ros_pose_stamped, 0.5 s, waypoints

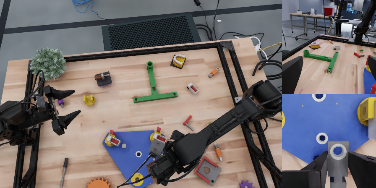R -143 -77 68, 12 18 -98, 83 -56 0, 24. L 63 224 185, 29 -96 -3, -95 -29 8, 80. Camera -247 8 884, 41 -3 -91, -10 -99 -2
right_pose: {position: {x: -0.1433, y: -0.0769, z: 0.0677}, orientation: {x: -0.879, y: -0.465, z: -0.098, w: 0.051}}
right_gripper: {position: 0.0238}
left_pose: {position: {x: 0.0630, y: 0.2236, z: 0.1847}, orientation: {x: 0.592, y: -0.405, z: 0.544, w: 0.436}}
left_gripper: {position: 0.0798}

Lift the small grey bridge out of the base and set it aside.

right_pose: {position: {x: -0.0889, y: -0.1647, z: 0.0377}, orientation: {x: -0.949, y: -0.311, z: -0.047, w: 0.017}}
right_gripper: {position: 0.0128}
left_pose: {position: {x: 0.0632, y: 0.2236, z: 0.1847}, orientation: {x: 0.592, y: -0.405, z: 0.544, w: 0.436}}
